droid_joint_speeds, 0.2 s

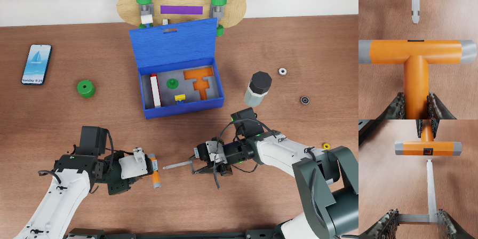R joints 18 97 37 -14 -64 -73, 208 -20 68, -16 89 -43, 98 18 1, 33. L joints -6 72 33 -42 31 70, 191 140 63, 9 -52 -85, -98 -19 1, 20. Camera 23 20 891, 37 0 -93, -3 -100 -1

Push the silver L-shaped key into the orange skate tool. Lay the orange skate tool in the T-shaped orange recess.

[0.06, -0.01, -0.02, 0.13, 0.02, 0.13, 1.00, 0.00, 0.00, 0.02, -0.01, 0.01, 0.00, 1.00]
